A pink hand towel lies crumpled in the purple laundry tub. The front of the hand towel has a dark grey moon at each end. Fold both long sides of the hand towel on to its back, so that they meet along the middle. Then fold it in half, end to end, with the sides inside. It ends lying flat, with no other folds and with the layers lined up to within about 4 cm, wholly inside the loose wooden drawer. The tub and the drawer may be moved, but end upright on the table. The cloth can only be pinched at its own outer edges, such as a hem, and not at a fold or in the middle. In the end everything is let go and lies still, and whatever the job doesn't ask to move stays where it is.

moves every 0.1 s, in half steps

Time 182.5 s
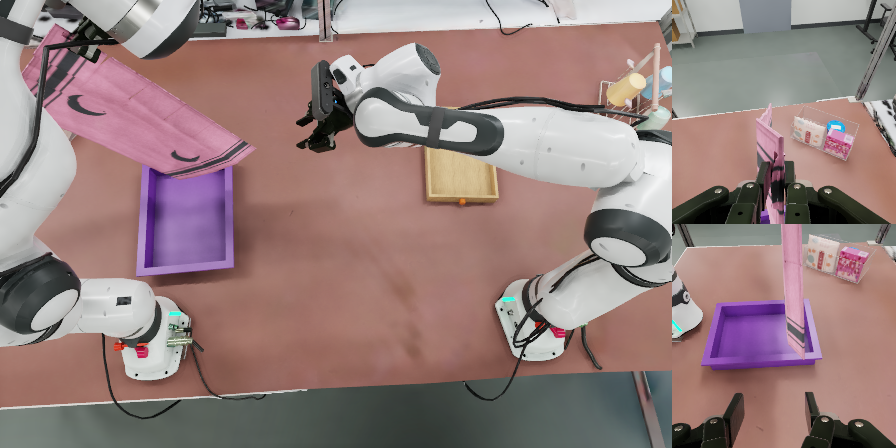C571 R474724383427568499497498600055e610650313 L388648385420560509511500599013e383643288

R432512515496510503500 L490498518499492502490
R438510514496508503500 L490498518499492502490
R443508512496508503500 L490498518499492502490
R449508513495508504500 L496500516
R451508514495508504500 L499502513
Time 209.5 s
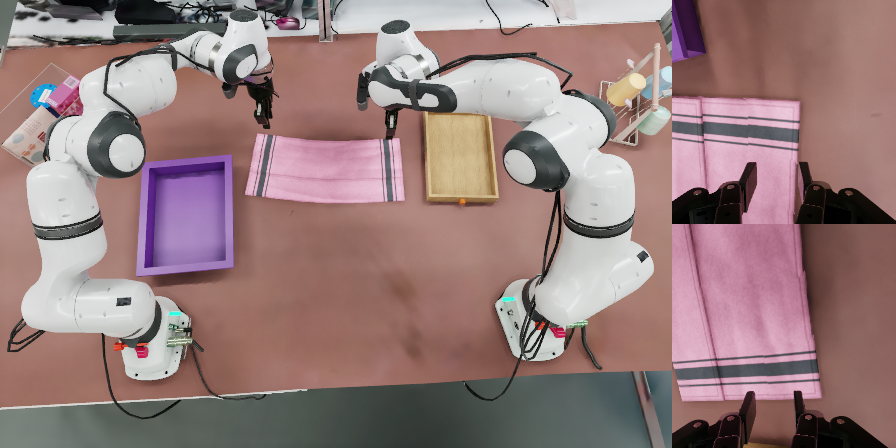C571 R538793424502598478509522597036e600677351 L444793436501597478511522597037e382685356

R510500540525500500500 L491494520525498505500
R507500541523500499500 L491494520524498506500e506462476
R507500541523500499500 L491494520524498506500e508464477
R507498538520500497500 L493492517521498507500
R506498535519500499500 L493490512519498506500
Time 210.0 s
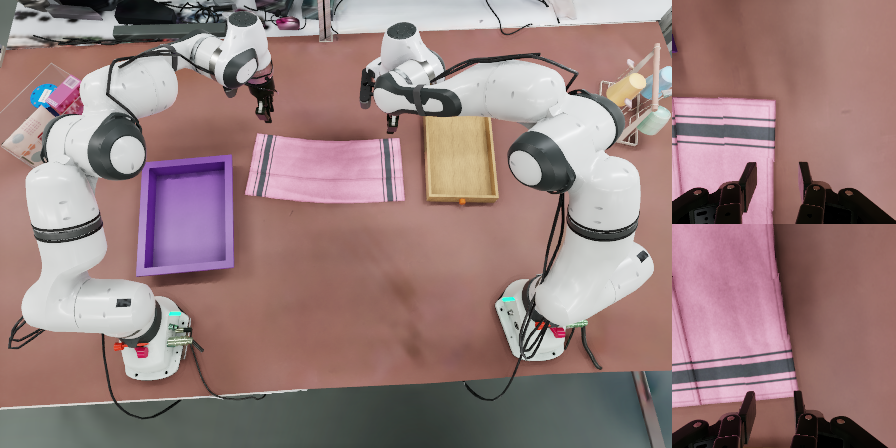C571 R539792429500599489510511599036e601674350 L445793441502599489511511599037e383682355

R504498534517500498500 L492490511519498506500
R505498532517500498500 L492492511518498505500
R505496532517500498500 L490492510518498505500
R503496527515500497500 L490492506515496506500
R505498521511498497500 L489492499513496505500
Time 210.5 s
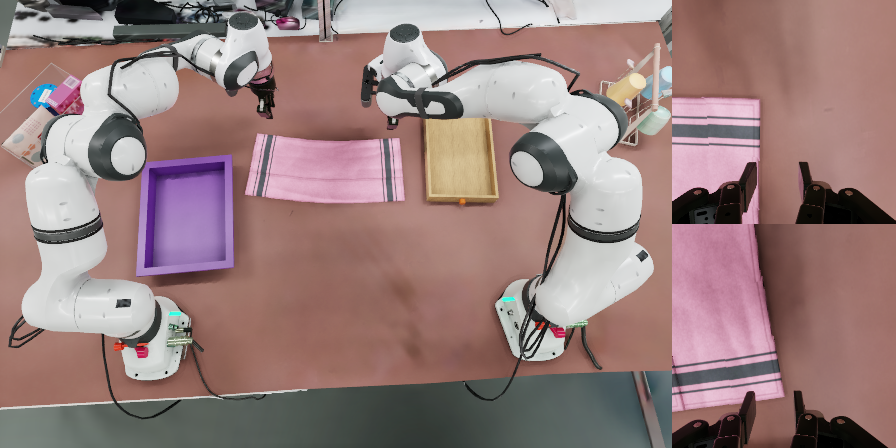C571 R539792433498600496511504599036e601673349 L446793445503600496511504599037e383681354

R502498517509498496500 L489492494511498506500
R503498515509498496500 L488492493509498505500
R502498517509498496500 L488492493508498507500
R503498515506498497500 L488494493508498507500
R500498512 L490496490506498506500
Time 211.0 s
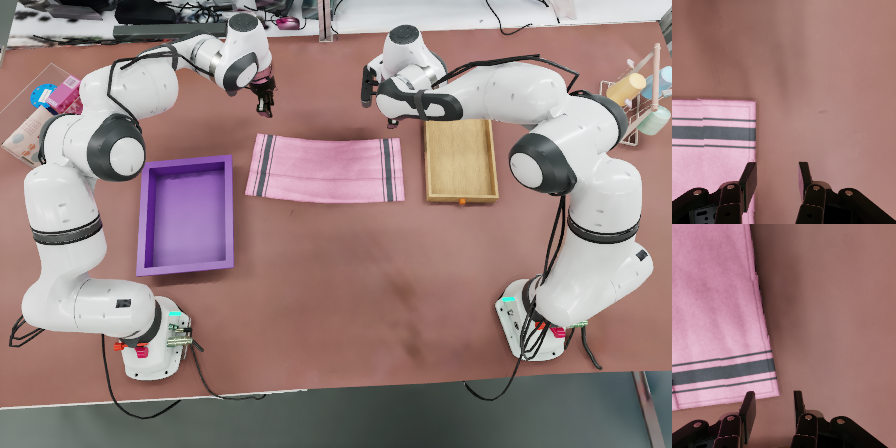C571 R539792434499600499510502599036e601673348 L446792446501600499510501599037e383680353

R500500509 L492498486
R499500506 L495502488
R500500504 L497504494
R500500504 L498506499
L501504503
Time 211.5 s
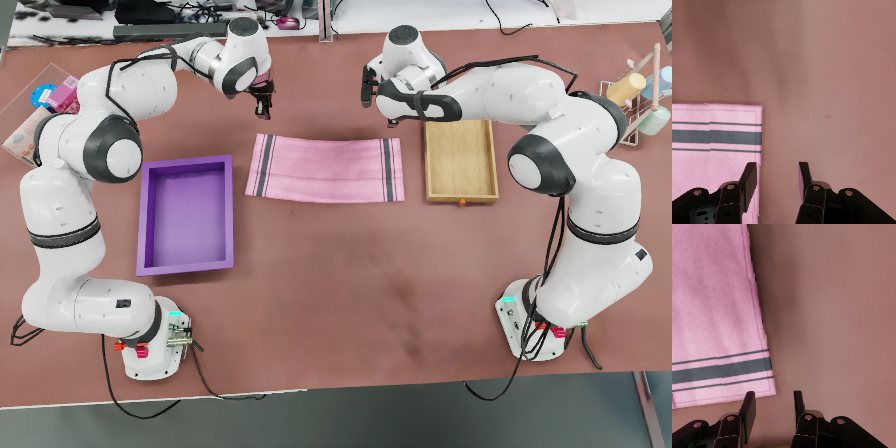C571 R540792435500600500510500600036e600673348 L444792444499600500510500599037e383678352

L503504504
L505502503
L505502503
L505502503
L505502503
L505502503
L505502503
L504502505
L503502504
L503502504
L503502504
L503502504
L503502504
L503502504
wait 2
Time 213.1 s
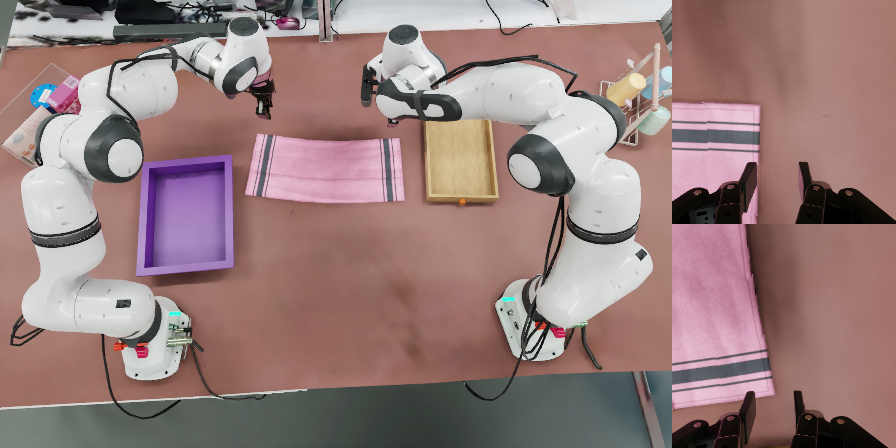C571 R539792435500600500510500600036e600673348 L445792444500600500510500600037e383678352

hold
hold
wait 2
R491526491500496500500 L498524483
R482552483500492500500 L498552470
R480564482500490500500 L498562462
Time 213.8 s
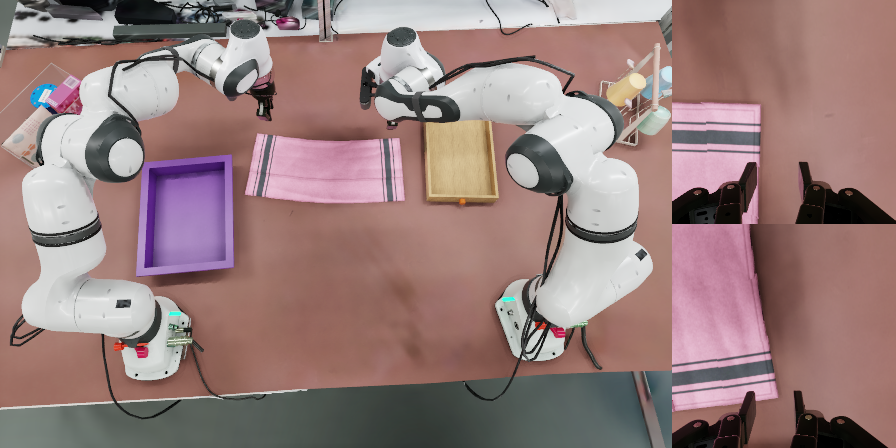C571 R539795434501600498509502600036e599674349 L445795443500600500511500599037e383679353

R476578482502486501500 L498578453
R476584482504484502500 L496584450
R478574486505484503500 L493574455
R483564489506488501500 L489562466
R490554492506492501500 L489550478
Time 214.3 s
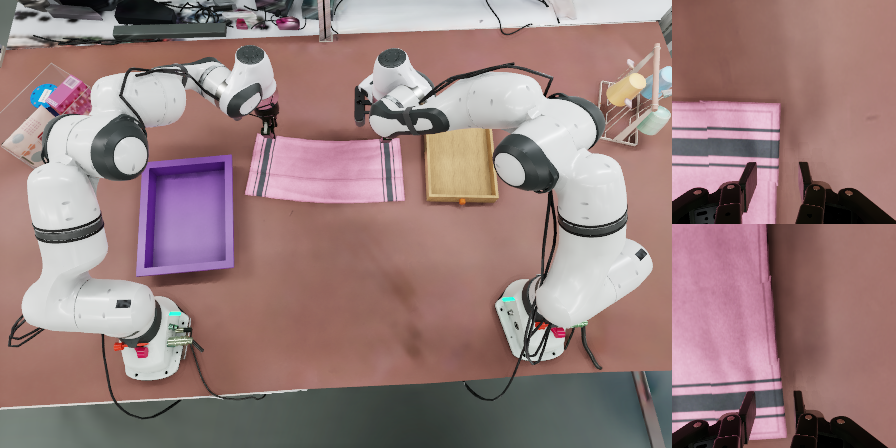C571 R535809430501600498502502600036e596680352 L446809436501600499511501599037e383682355

R493546496504494500500 L489544487
R496544498504496502500 L490544490
R497530501 L490532492
R497518505505498503500 L492520493
R497514505505498503464 L492514493502498501464
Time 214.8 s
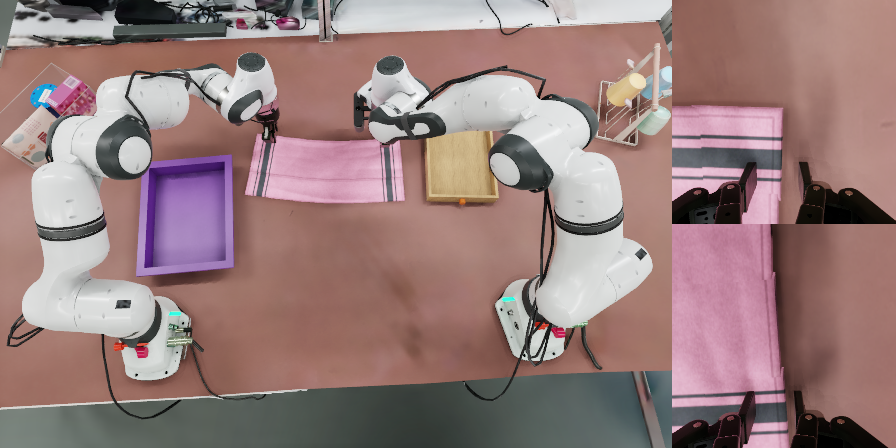C571 R535814430501600498501502600035e595683354 L446814436501600499511501599037e384684356

R497516505505498503464 L492514493502498501464
R498516504505498503465 L492514493502498501464
R499516502505498503482 L491518495503498499481
R499516502505498503488 L489518494502496501489
R500514500504498502488 L489516494502496501489e506496497
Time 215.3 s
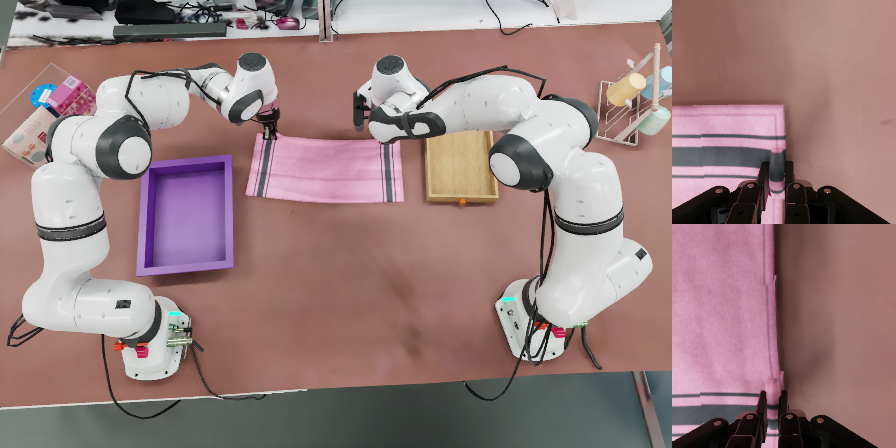C571 R534814430501600498501502600012e595683354 L446813436500600499511501599012e384684356

R501514498504498500488 L489516494502498501489
R501514498 L489516494
R501514498 L489516494
R501514498 L488516493
R502514496 L488516493
R501482494506498501490 L488484489504498500490
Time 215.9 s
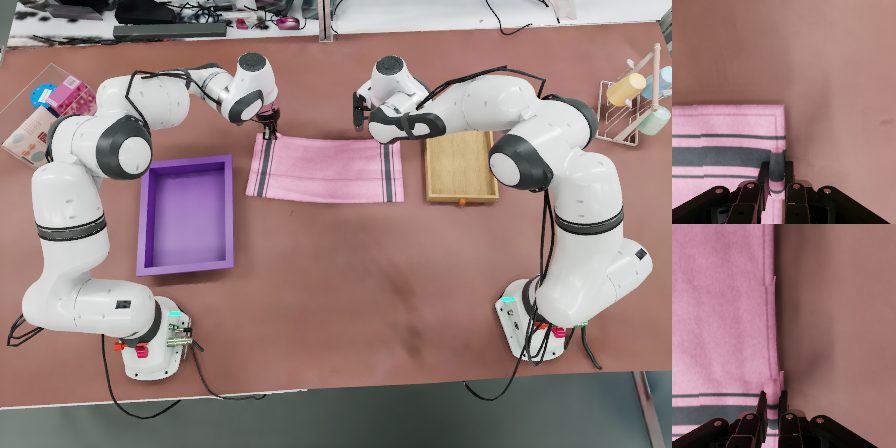C571 R534814431501600499500501600012e595682353 L446813436500600499511501599012e384684355

R501448489509500500490 L489450487507498499490
R503416481512500502490 L486420479512498500490
R505388471515502501490 L483392465513498501490
R504376447518502501490 L478384440518496501490
R508378427521502500490 L473386417519496499490
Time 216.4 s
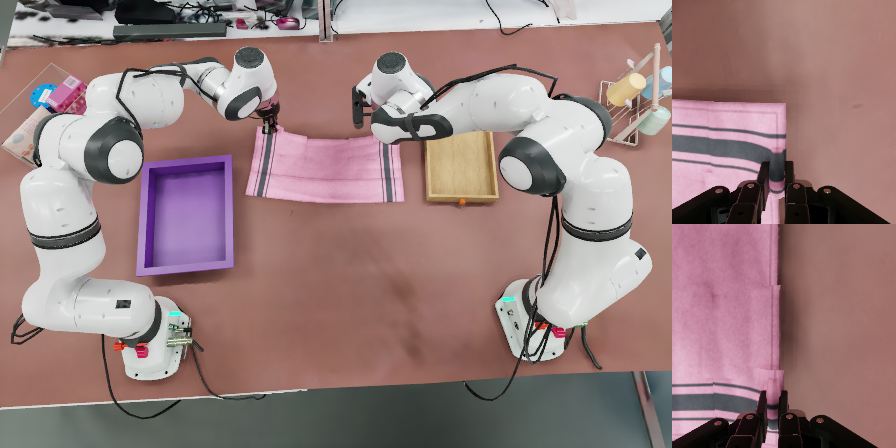C571 R533802429500600506499494600012e597675348 L448801436502600507512492599012e384675350

R512396408523502499490 L465406397522496498490
R519414399525502500490 L458424386522496498490
R526438416521504500490 L454448402518496501490
R529460413521504500490 L450470400518496501490
R528476411522504501490 L454486397522496501490
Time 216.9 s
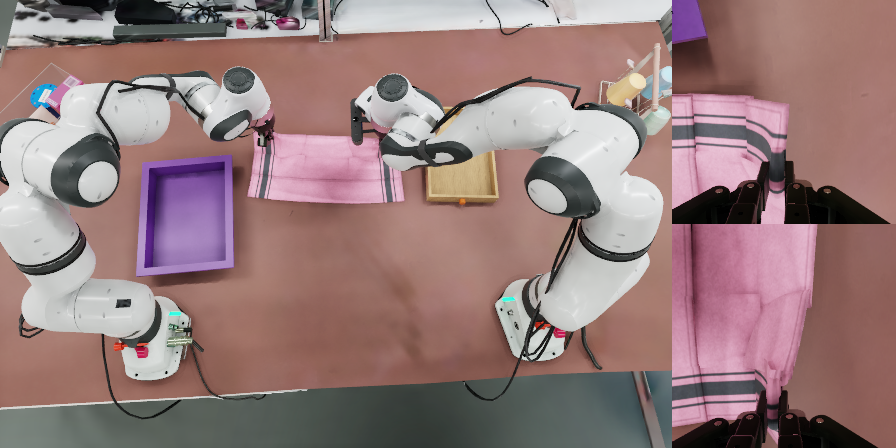C571 R532791415500598520498480598012e601662334 L447790422504598520512480597012e382660335

R525484425520504502490 L457494412518494501490
R522498418517504502490 L457506408518494501490
R523506417520504502490 L459512409521494500490
R522502435517504502490 L463510425516494500490
R519518435516504504490 L466524424514494499490
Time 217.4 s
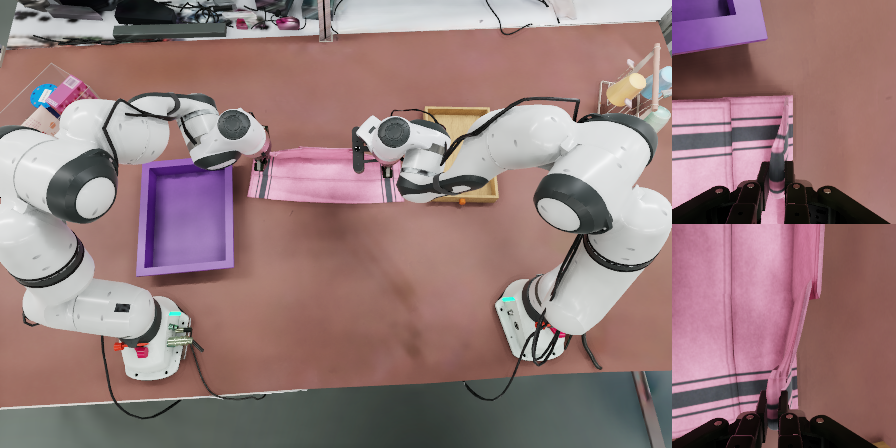C571 R533796402500595531497469595012e601658327 L445795408504595531512469594012e385655328

R518530442516504504490 L469534433517496498490e593488430
R518526455514504503490 L471528445515496497490e608494424
R515512469507506504490 L476514460511496497490e597492428
R513502484504504502490 L481500469510496499490e575490434
R515498490501504503524 L481498469505494498525e548490446
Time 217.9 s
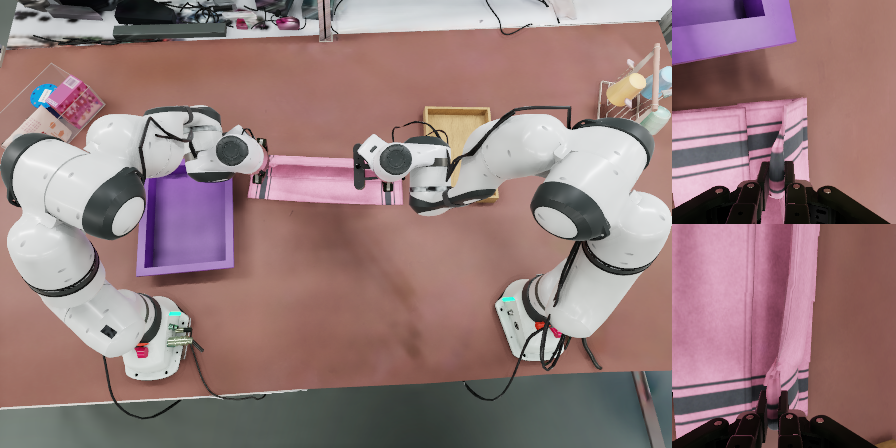C571 R533799396500593537497463593012e599658325 L443800403504593538514462591012e396655322

R516498491501504503524 L483498473500492496525
R515498490499504502524 L485498482497490494525
R513496493501504503513 L481498489497488494514
R508492498 L480498491497490494500
R505488498 L482498490497490494500
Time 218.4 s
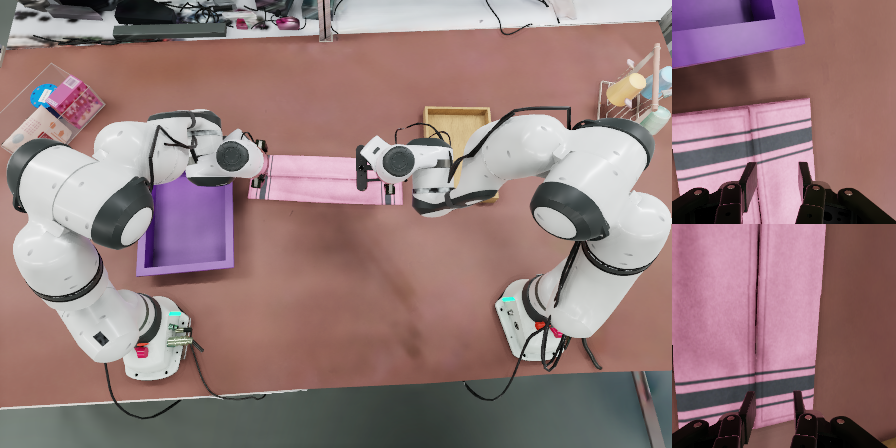C571 R535801395500593537499463593036e599658324 L442800402504592538513462591036e399655319

R503488499 L488498489497492494500
R501488498 L492496489
R501490498 L498492492
R503494499 L500490496
L501490498
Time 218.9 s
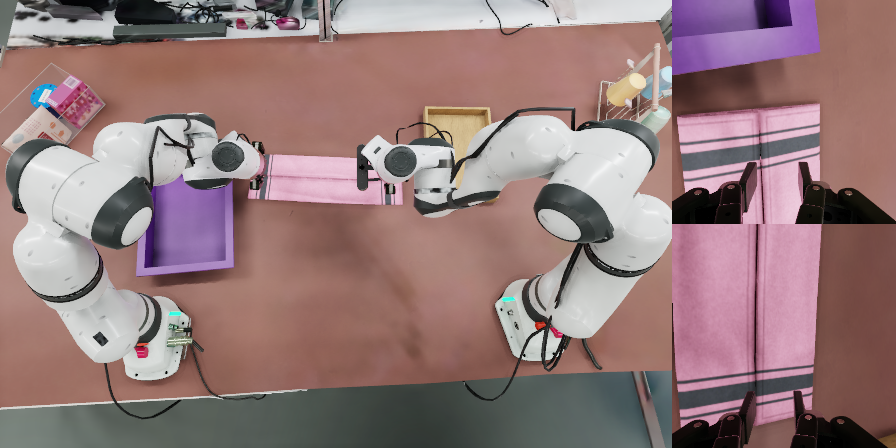C571 R535799395499593538500462593036e600657323 L441800400505593537509463592036e398655319

L500490500
R508476490498502499500 L495462488
R511448481498504499500 L490436476
R513450480497516501500 L471418473494500503511
R515462481492526502500 L455408471486500504511
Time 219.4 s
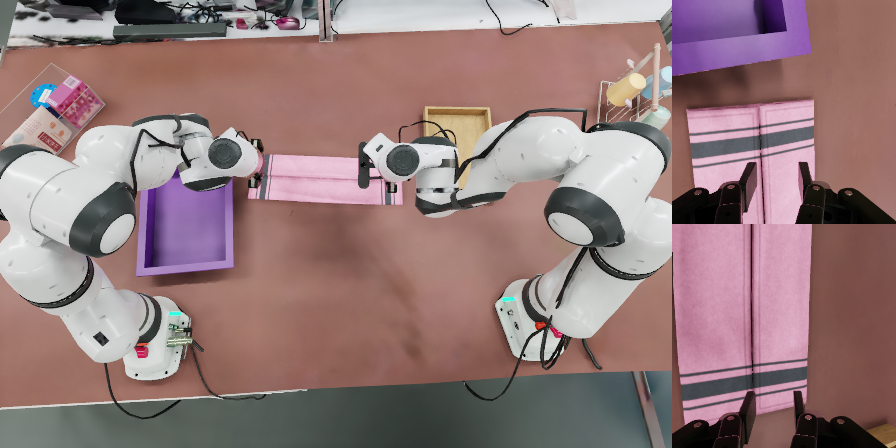C571 R536794395499592539503461592036e603655321 L441793399505593536509464593042e393651314

R512482482491532504500 L445412476482500504510
R510500485488536505500 L432416483479500505513
R507510488488538505500 L429422488477500504513
R506512489485538506500 L432426490477500504513
R504512493487538507500 L435426494477500504514
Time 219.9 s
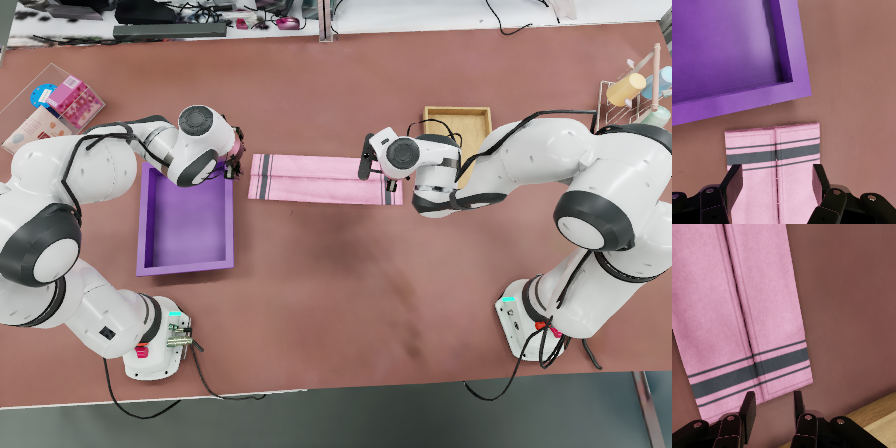C571 R539792393503594535524466591036e605654319 L428778395503598521510478597060e379644301

R502512496487538507500 L435426498477500504513
R500512500487538507500 L435424506477500504512
R499514502487538507500 L434420512477498504514
R496514503487540507500 L434418516477498505513
R495516504487540507500 L435418519477498505513
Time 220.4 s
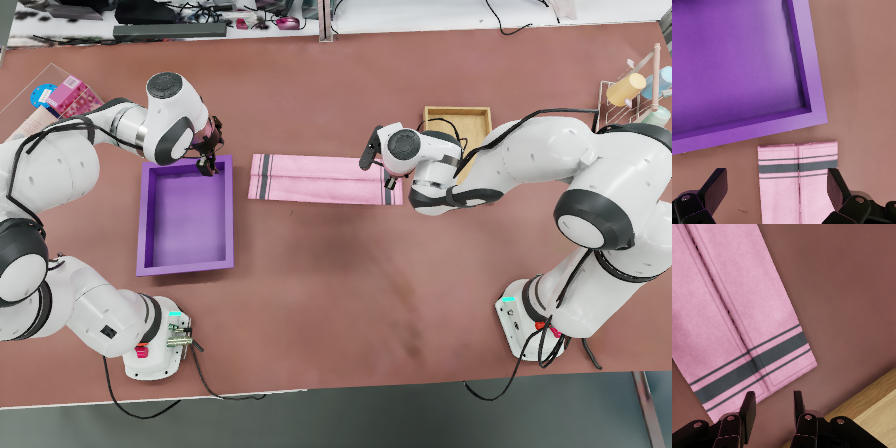C571 R541793393505595530543471585036e605654319 L417767391502600506511494599082e370642294

R495522504485544507500 L455440523485498506500
R496526507484548509500 L475462525494498503500
R496530507484552509500 L489482524
R495534509484554509500 L495490522
R495534509484556509500 L495492522500496504500
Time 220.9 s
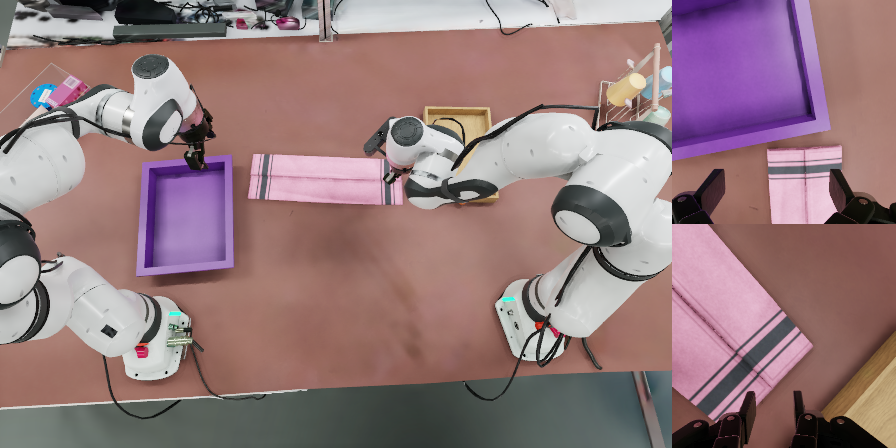C571 R545795394508597522571479568036e605654321 L412760392502600500512500599085e368642292

R493534508483556511500 L495492522500496504500
R493534508483556511500 L495492522500496504500
R495534509483556511500 L494496519500496504500
R495534509483554511500 L497502514
R493534508482554513500 L500508509
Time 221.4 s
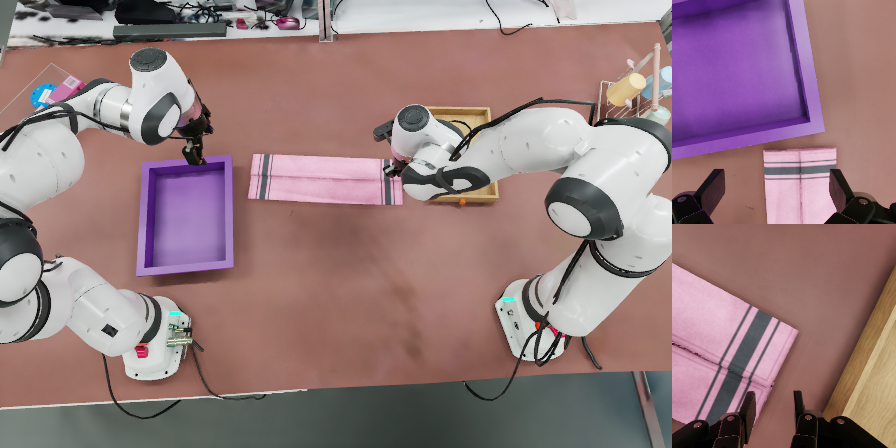C571 R548798395507599513591489541036e604656324 L411759394502600500511500599085e369642293

R492532507482556513500 L500508504
R492532507482556513500 L501506503
R488532505482556513500
R486532504482554513500
R484534505485538510500 L498496499
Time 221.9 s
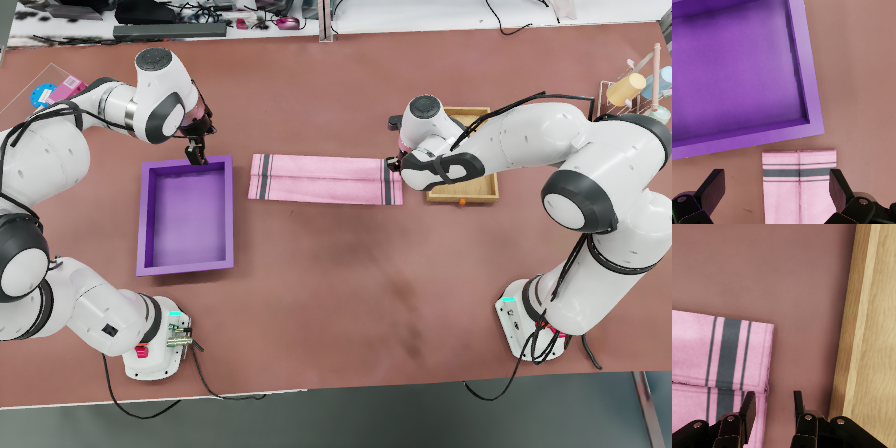C571 R550802396503600505600497509036e604657327 L412760394500600499510501599085e370642294

R480534503489524508500 L496496498
R477536504490512506500 L496496498
R475536504493508505500 L496496498
R474536506493506505500 L496496498
R474538506494506506500 L496496498
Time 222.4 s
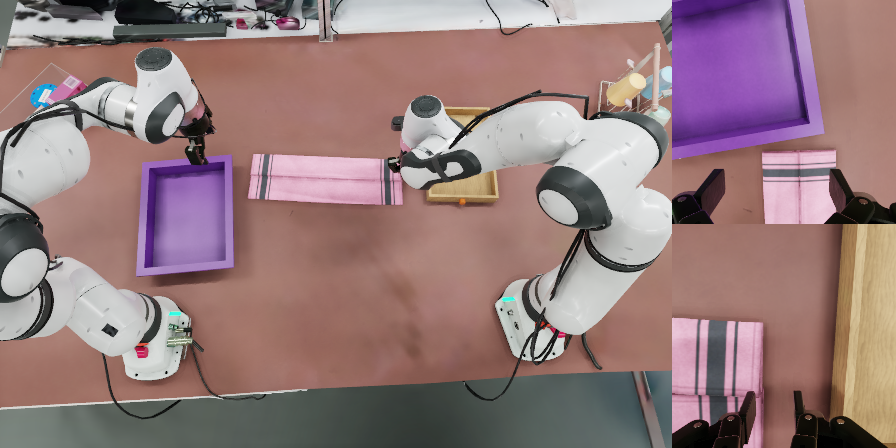C571 R552805395503600502600497503036e603658328 L412760394500600499510501599085e370642294

R473532508493506508500 L496496498
R473526508495504509500 L496496498
R473522508496504507500 L496496498
R473518508496504507500 L496498498
R474518506494504506500 L496498498
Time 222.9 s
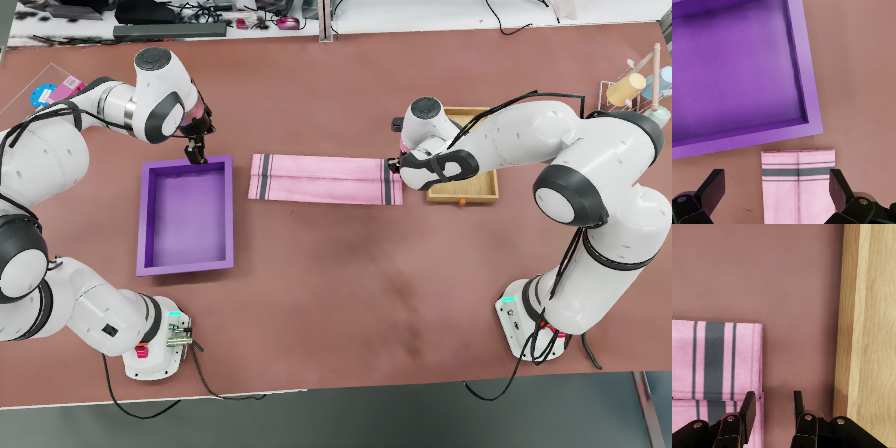C571 R551806395503600502600497502036e602659330 L412759395500600500510500599085e370642294

R474518506494504506500 L497500496
R478516506494502506500 L497502496
R485514506 L497504496
R493508505 L498504495
R498502504 L498504495
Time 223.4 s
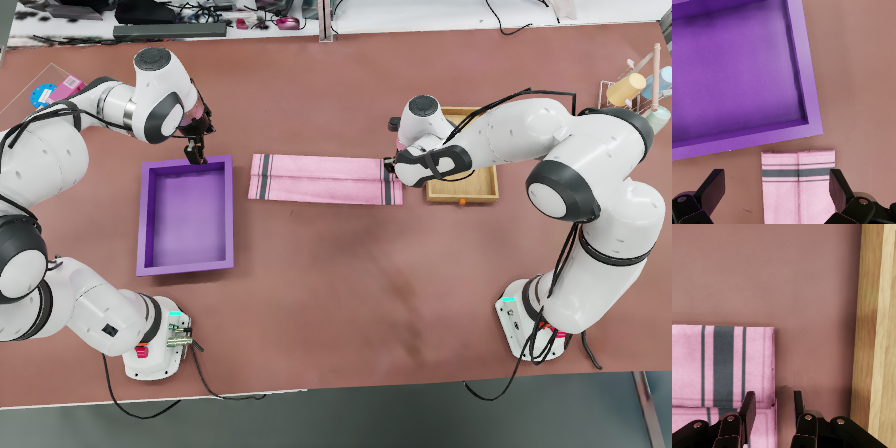C571 R548809396500600499600500500036e601661332 L411759394500600500510500599085e370642294

L499502497
R501494498
R502494496
R502494496
R502494496
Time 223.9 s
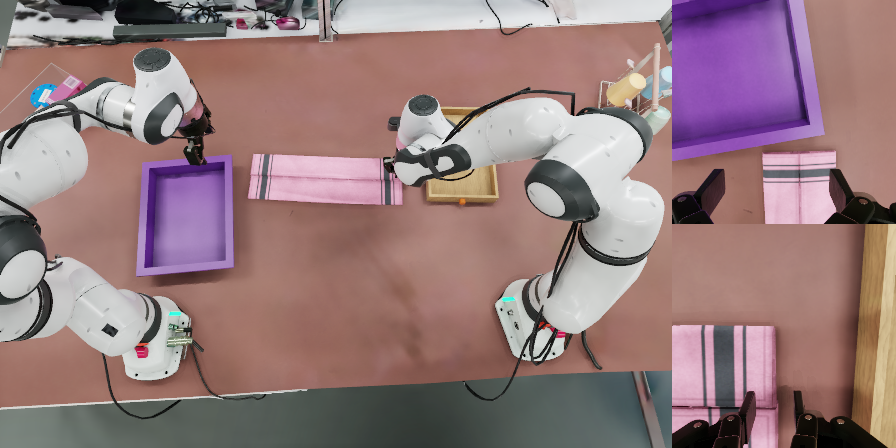C571 R548809397500600499600500500036e601661333 L411759394500600499510501599085e369642294

R502494496
R502494496
R502494496
R502494496
R503496495
R503498495
R506498494
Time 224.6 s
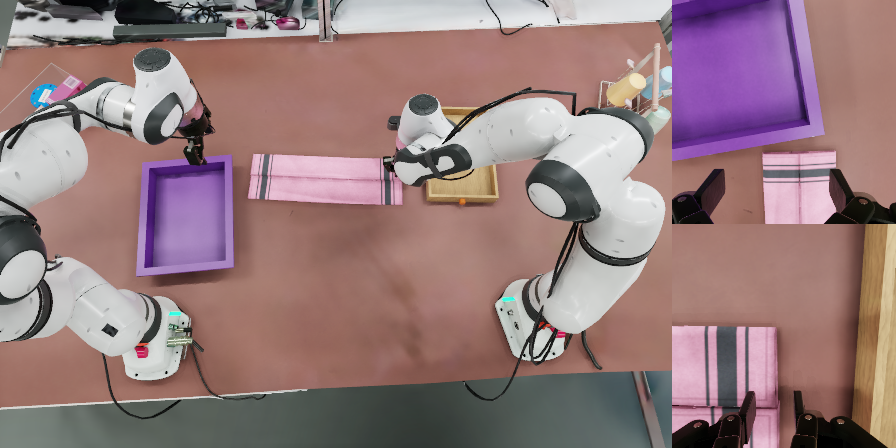C571 R548809397500600500600500500036e601661332 L411759394500600499510501599085e369642294

R506500494
R505500496
R502500496
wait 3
R495500497501502498500
R490502492501504498500
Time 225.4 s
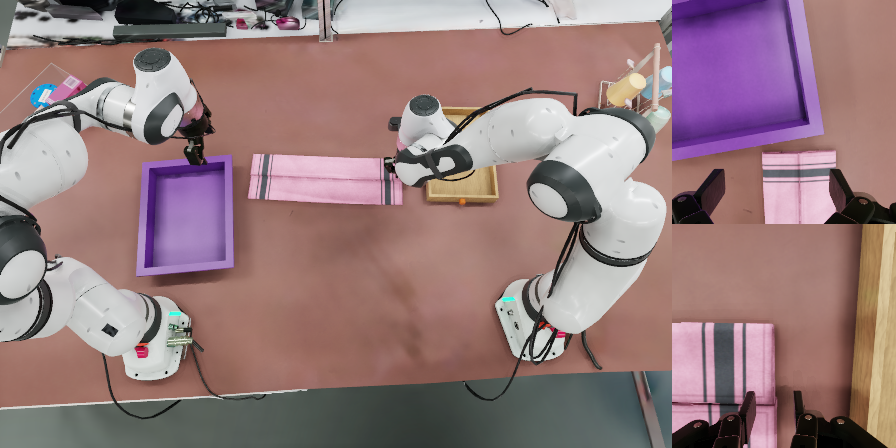C571 R548809396500600499600500501036e601661332 L411759394500600500510500599085e369642294

R487502491501506498500
R486502488501510498500
R484504487501512498500
R485504490501512498500
R489504494500508500500
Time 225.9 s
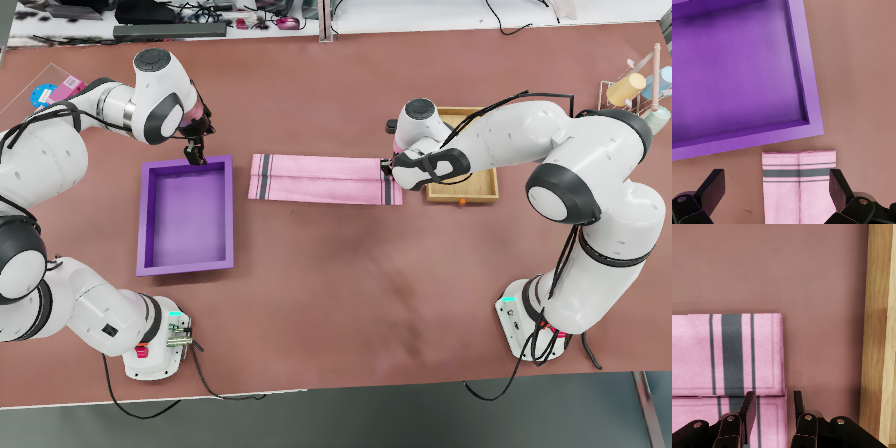C571 R546809394500600499600500498036e600661331 L411759394500600500510500599085e369642294

R495504497502506501500
hold
hold
R496502503
R496502503
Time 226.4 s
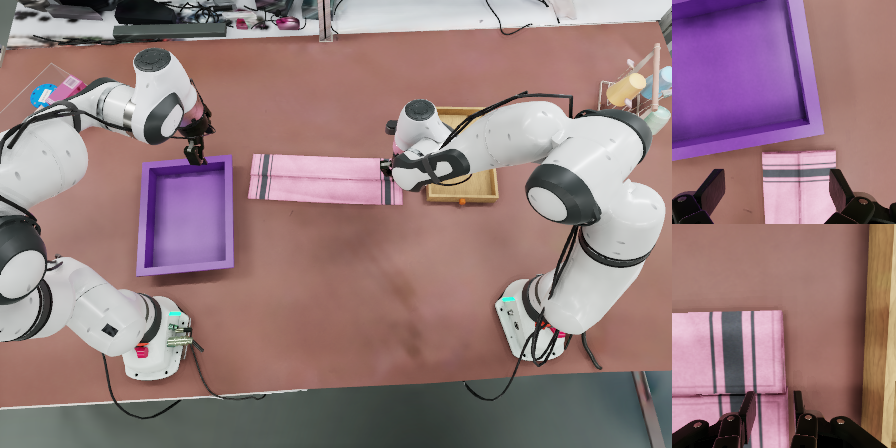C571 R545809393500600499600500497036e600661331 L411759394500600500510500599085e369642294

R496502503
hold
hold
hold
hold
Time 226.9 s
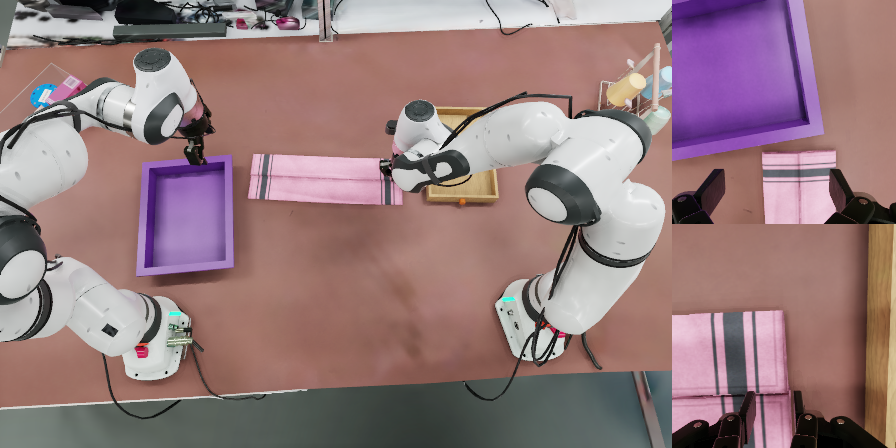C571 R545809393499600500600501495036e600661331 L411759394500600500510500599085e369642294

hold
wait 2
R501512503
R500520504
R500526504
R500524504
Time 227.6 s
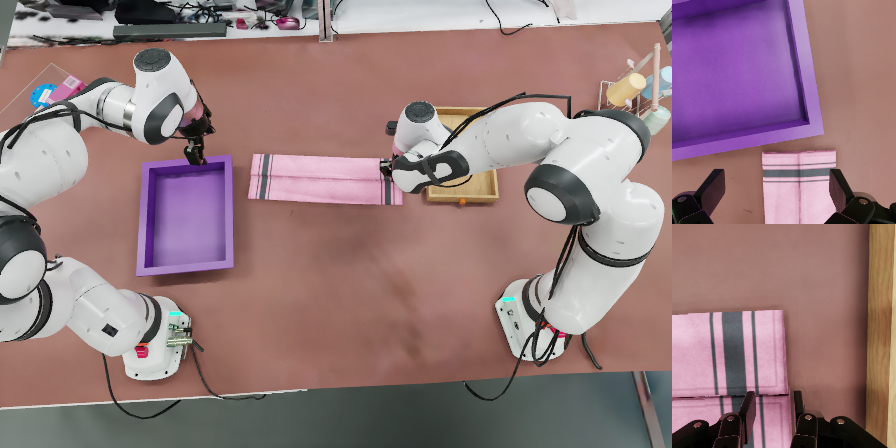C571 R545810393499600500600501495036e600661331 L411759394500600500510500599085e369642294

R497528505
R497528505
R496528507
R494530506
R494526506
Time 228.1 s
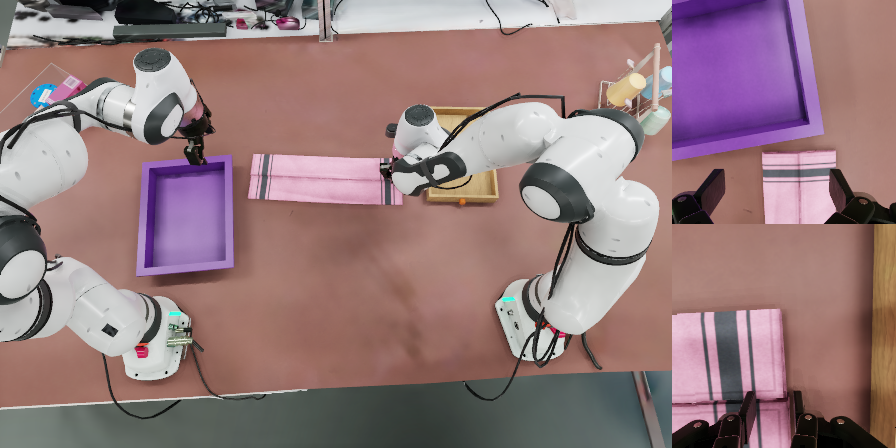C571 R545813393499600500600501495036e598662333 L411759394500600500510500599085e369642294

R494522506
R494522506
R495522504499500497464
R495522504499500497464
R495522504499500497466
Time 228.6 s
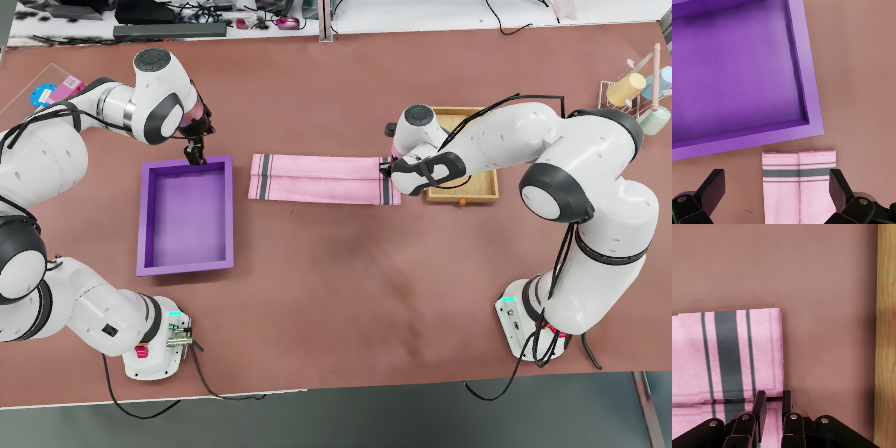C571 R544812394499600501600501495015e598662333 L411759394500600500510500599085e369642294

R502524501497500496482
R502524501497500496488
R502524501497500496488
R502524501497500496488
R502524501
R502524501
R502524501
R502524501
R502524501
R502524501
R502524501
R502524501
R502524501
R502524501
R502524501
R502524501
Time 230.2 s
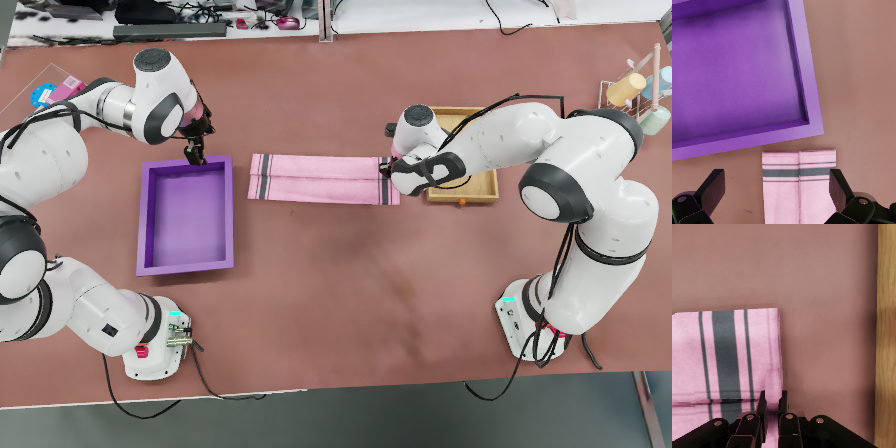C571 R544813394499600501600501495012e598662333 L411759394500600500510500599085e369642294

R489478503497506496490
R475432504498510499490
R463388505498514499490
R459348505500516500490
R463326505500518500490
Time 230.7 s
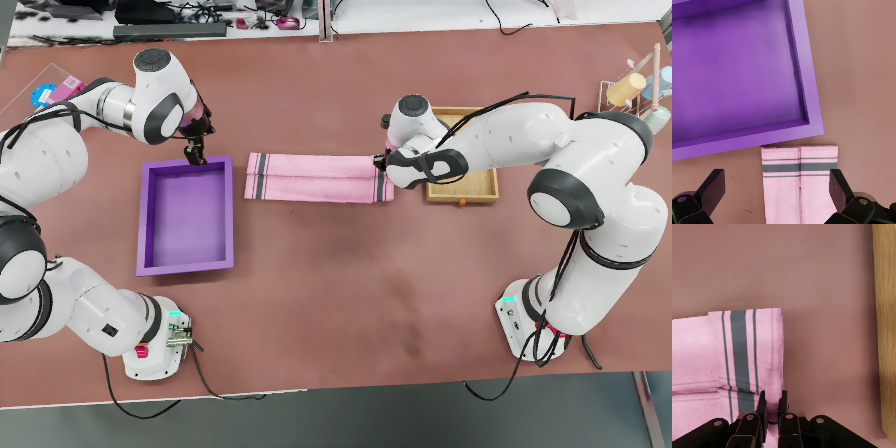C571 R538800394498600501599502487012e601659328 L411759394500600500510500599085e369642294

R473322508503518499490
R490326515503522499490
R501332523504526497490
R514338533504528497490
R524340540504530497490
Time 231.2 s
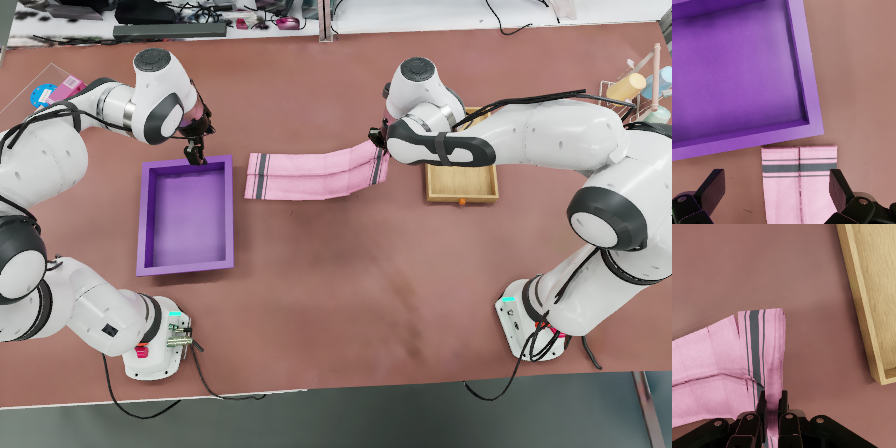C571 R533770397494600503595506470012e611651318 L411759394500600500510500599085e369642294

R528340545505530496490
R531340547505530496490
R531338547506530497490
R530338549506530497490
R533338548506532497490
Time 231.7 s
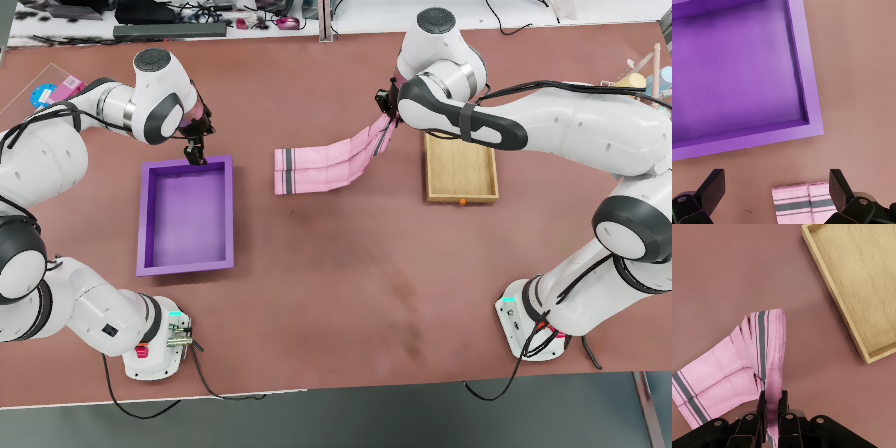C571 R535741404492600506587510452012e617649312 L411759394500600500510500599085e369642294

R532338550506532494490
R532338550506532494490
R531338551506532494490
R531338551505532496490
R532338554505532496490
